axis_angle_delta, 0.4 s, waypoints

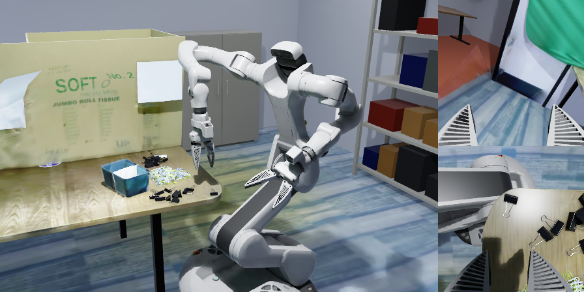R 128 -197 96, 0 10 -99, 98 -21 -2, 61. L 212 266 156, 93 2 -37, 14 -94 30, 119. Base. Camera 1108 1216 816, -57 -75 -34, -80 60 0

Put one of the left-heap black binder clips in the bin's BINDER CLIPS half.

right position: 1.0 4.8 -1.0; rotation: 0.08 -0.08 -0.99 7.6; gripper: 5.6
left position: 0.0 0.0 0.0
base: 0.0 0.0 0.0
